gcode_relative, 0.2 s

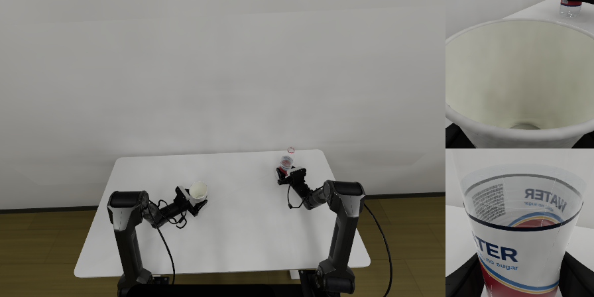R 487 -284 65, 93 29 -23, 30 -95 0, 58. L 361 140 55, 57 -75 -34, -80 -60 -1, 69. Camera -62 19 923, 63 0 -78, -3 -100 -3

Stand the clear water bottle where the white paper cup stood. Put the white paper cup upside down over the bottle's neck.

T1 G91 G1 X0.0 Y0.0 Z0.0 A0.0 B0.0 C0.0 S53.2
T2 G91 G1 X12.8 Y-8.1 Z11.1 A0.5 B-3.4 C-2.0 S67.6
